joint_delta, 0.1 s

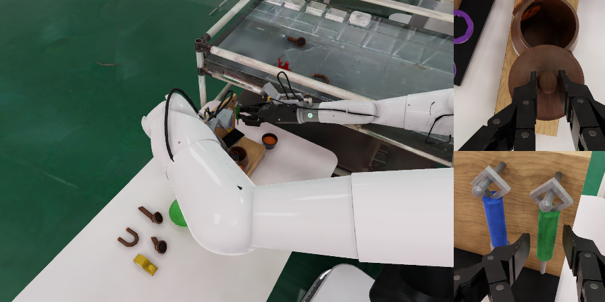R joints 37 -76 -26 60 -121 -1 51, 612 -136 135, 88 25 -41, 27 -96 0, 29. L joints -90 62 58 -52 93 75 -36, 489 84 193, 12 -49 -86, -93 -35 7, 18. Camera 135 486 928, 40 -46 -79, -75 -66 0

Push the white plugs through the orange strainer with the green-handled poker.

R516506471479511520511499 L521489499524502485531495
